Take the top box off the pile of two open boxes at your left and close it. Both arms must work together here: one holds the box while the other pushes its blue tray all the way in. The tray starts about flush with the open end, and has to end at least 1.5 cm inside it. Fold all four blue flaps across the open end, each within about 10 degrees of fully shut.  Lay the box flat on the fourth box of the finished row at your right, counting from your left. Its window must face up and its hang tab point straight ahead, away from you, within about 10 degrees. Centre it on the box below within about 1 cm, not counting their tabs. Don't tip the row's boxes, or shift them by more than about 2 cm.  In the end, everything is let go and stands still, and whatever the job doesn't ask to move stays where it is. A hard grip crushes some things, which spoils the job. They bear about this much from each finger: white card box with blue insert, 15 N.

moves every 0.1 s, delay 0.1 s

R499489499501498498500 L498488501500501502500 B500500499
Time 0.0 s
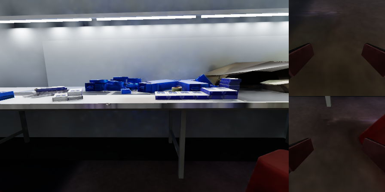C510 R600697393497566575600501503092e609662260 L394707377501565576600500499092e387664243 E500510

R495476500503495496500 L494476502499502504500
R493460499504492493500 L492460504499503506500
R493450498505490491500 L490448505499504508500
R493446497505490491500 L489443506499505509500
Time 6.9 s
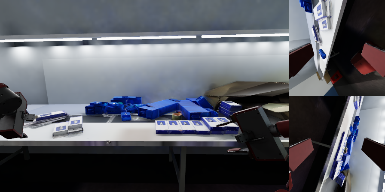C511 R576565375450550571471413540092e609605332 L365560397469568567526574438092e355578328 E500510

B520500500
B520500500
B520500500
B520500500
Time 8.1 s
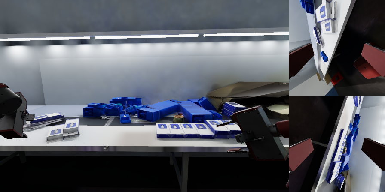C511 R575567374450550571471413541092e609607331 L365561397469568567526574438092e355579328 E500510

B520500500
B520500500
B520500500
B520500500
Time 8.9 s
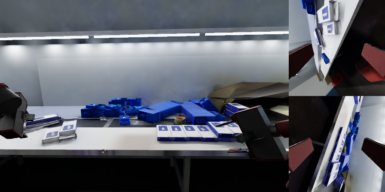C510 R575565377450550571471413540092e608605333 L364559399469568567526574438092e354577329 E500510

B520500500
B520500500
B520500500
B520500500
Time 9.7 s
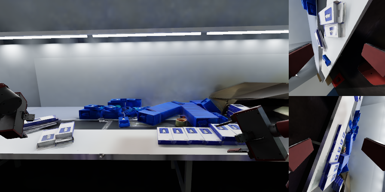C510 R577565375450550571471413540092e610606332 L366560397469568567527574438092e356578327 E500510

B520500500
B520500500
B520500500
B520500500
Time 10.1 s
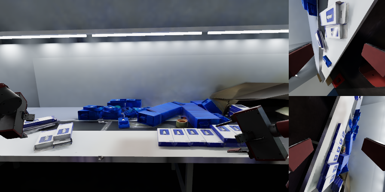C511 R576568375450550571471413540092e609608332 L365562397469568567526574438092e355580328 E500510

B520500500
B520500500
B520500500
B520500500
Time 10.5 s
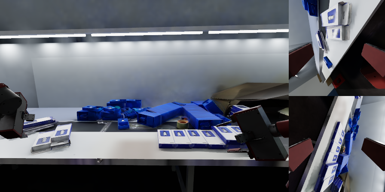C511 R576567376450550571470413540092e610607333 L365561397469568567527574438092e356580327 E500510

B520500500
B520500500
B520500500
B520500500
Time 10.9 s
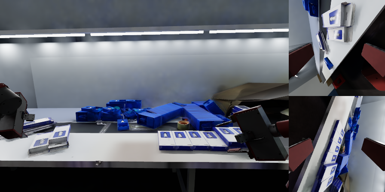C511 R577567376450550571470413540092e611607333 L366561397469568567527574438092e357579327 E500510

B520500500
B519500500
B519500500
B520500500
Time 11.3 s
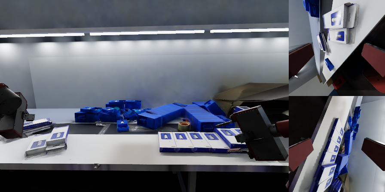C512 R578575376449550570470413540092e612615333 L367569396468568567527574438092e358587326 E500510

B515500500
B510500500
B505500500
hold
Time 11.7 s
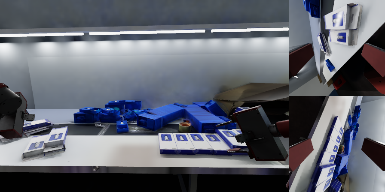C510 R575566376450550571470413540092e609606332 L364560397469568567527574438092e355578327 E500510

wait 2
L500501504501500500500e500502500
L501504516503499500500e501506500
L501507530506498500500e502510500
L500511541508497501500e503514499
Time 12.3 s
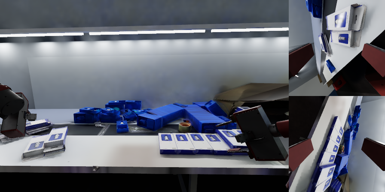C510 R575566376450550571470413540092e609606332 L364561401468565569528576441092e355580327 E500510

L499515548510497502500e503518499
L500518551511498503500e504520498
L501520551511499505500e504521498
L502521548510501507500e504520497
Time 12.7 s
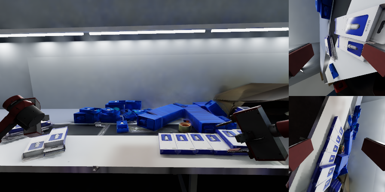C510 R575566376450550571470413540092e609606332 L364567422463552577527585455092e356587326 E500510

L504521542509502507500e504519497
L506519534508503507500e503516497
L506516525505503506500e503512498
L504510515503502503500e502507499
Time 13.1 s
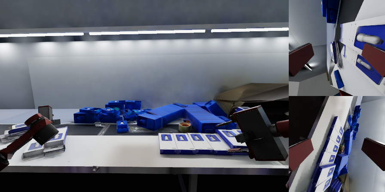C510 R575566376450550571470413540092e609606332 L365575438461538584516592465092e358594325 E500510

L502503506e501503499
hold
hold
hold
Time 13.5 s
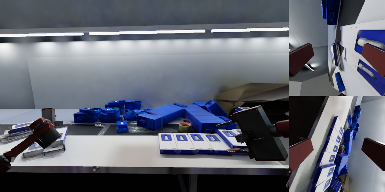C510 R575566376450550571470413540092e609606332 L366576441462536585514593467092e358596325 E500510

hold
R500500500500500501460 L500501500
R500500500500500501460 L500503500
R500499500500500500460 L500504501
R500499500500500500460 L500503501
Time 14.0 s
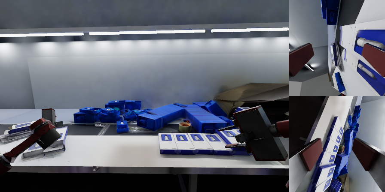C510 R575566376450550570471413540048e609606332 L366577441462536585514593467092e359596325 E500510

R500500500500500500461 L500503501
R500500501500500500477 L500503501
L500503501
L500503501
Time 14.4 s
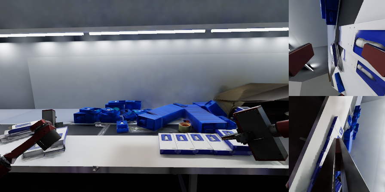C510 R575566376450550571471413540000e609606332 L366578441462536585514593467092e359597325 E500510

L500503501
L500503501e505506500
L500503501e505506500
L501504501
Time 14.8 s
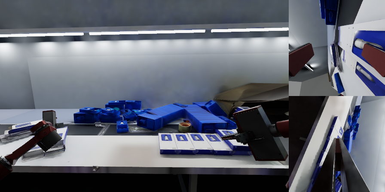C510 R575566376450550571471413540000e609606332 L366580442462536585514593467092e360599325 E500510

L500503501
L500503501
L500503500
L500503500
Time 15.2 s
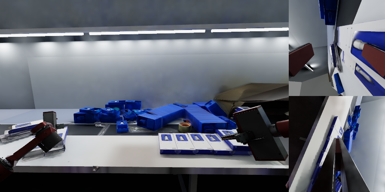C510 R575566376450550571471413540000e609606332 L366581442462535585514594467092e360600325 E500510

L500503500
L500500500
L500500500
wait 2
L500501498
L501501496
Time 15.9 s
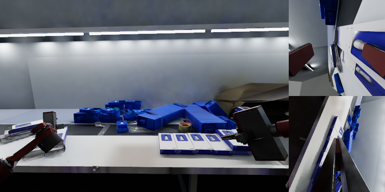C510 R575566376450550571471413540000e609606332 L366581442462535586514594468091e360600324 E500510

L504501492
L505500489
L505501488
L505501489
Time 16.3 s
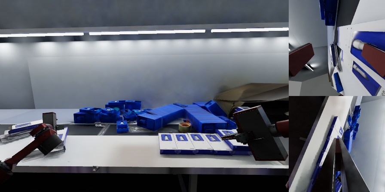C510 R575566376450550571471413540000e609606332 L368581439462535586514594468091e360602324 E500510

L504501492
L503501493
L503501492
L503500492
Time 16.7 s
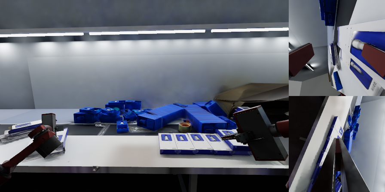C510 R575566376450550571471413540000e609606332 L370581435462535586514594468091e359603323 E500510

L503500493
L503501494
L502501495
L502501495
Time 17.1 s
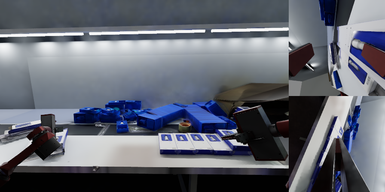C510 R575566376450550571471413540000e609606332 L371581432462535586514594468091e359604322 E500510

L502500496
L502500496
L501501497
L501499499
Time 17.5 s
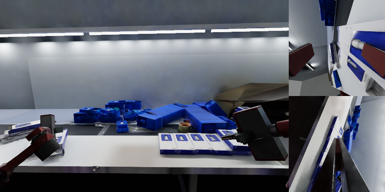C510 R575566376450550571471413540000e609606332 L372581431462535586514594468091e359605322 E500510

L501497499
L500497499
L500497499
L501496500
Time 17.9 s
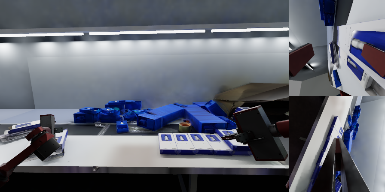C510 R575566376450550571471413540000e609606332 L372581430462536585515593468091e359604322 E500510

L501496500
L500496499
L500496499
L501496499
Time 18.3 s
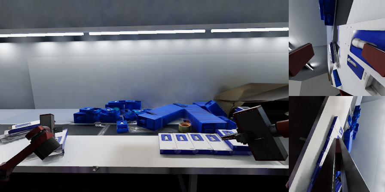C510 R575566376450550571471413540000e609606332 L371580430462536585515593467091e359604322 E500510

L501496500
L500498500
hold
hold
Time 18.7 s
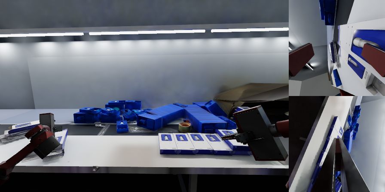C510 R575566376450550571471413540000e609606332 L371580430462536585515593467091e359604322 E500510

hold
L504498495501500501500e500502499
L512497480502500503500e499508496
L520497463504501504500e498514493
L523499451505501503500e497519490
L521501447505501502500e497519489
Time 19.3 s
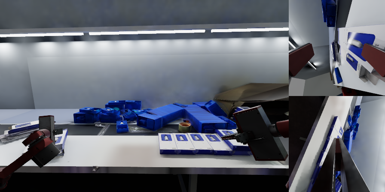C510 R575566376450550571471413540000e609606332 L379578416461530587510595472091e359608321 E500510

L516501453504501500500e498516490
L508502470503501499500e498511493
L502502488e498505496
L500501498
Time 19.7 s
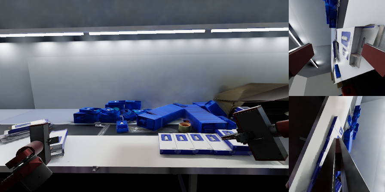C510 R575566376450550571471413540000e609606332 L384578403463526589510597476091e358613318 E500510

L500499500
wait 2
L500506500
L499512500
L499514501
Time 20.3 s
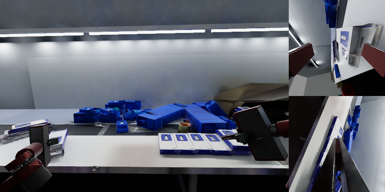C510 R575566376450550571471413540000e609606332 L384580403463526589510597476091e358614317 E500510

L499514501
L499514501
L499514500
L499514500
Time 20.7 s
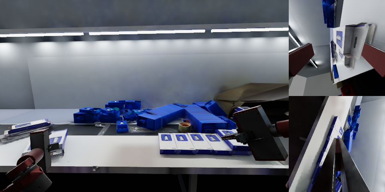C510 R575566376450550571471413540000e609606332 L383587403463526589510597476091e356618313 E500510

L499514501
L499514501
L499514500
L497508506
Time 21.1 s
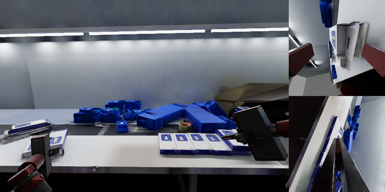C510 R575566376450550571471413540000e609606332 L383592403463526589510597476091e355621311 E500510

L495503511
L495500513
L495499513
L495499513
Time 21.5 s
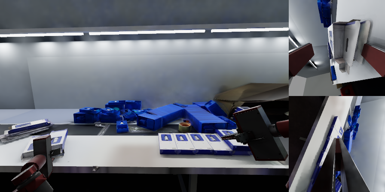C510 R575566376450550571471413540000e609606332 L381594407463526589510597476091e354621310 E500510

L495499513
L495499513
L496499509
L496499509
